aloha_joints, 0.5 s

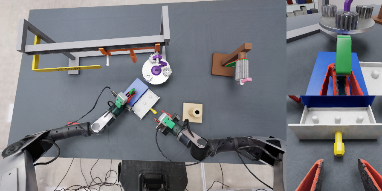R joints -13 139 -44 -99 -59 57, 298 -47 36, 55 60 -59, 74 -67 1, 41. L joints 8 136 -63 135 36 -94, 421 84 67, 72 -65 -24, -67 -74 -1, 10. Camera 304 -8 717, 15 7 -99, -2 -100 -7
[0.139, 2.370, -1.105, 2.356, 0.626, -1.642, 0.10, -0.227, 2.424, -0.763, -1.726, -1.030, 0.992, 0.41]

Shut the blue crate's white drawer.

[0.139, 2.370, -1.105, 2.356, 0.626, -1.642, 0.00, -0.186, 2.529, -0.883, -1.645, -1.028, 0.973, 0.43]
